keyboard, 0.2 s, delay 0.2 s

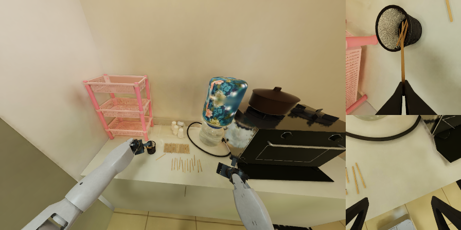R 371 664 327, 25 79 56, 89 3 -45, 89. L -252 689 515, -3 86 51, 29 50 -82, 4. Base. Camera 853, 1 56 83, 100 -2 0

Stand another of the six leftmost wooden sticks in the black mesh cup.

L> d2 f2 w21 k3 j4 x4
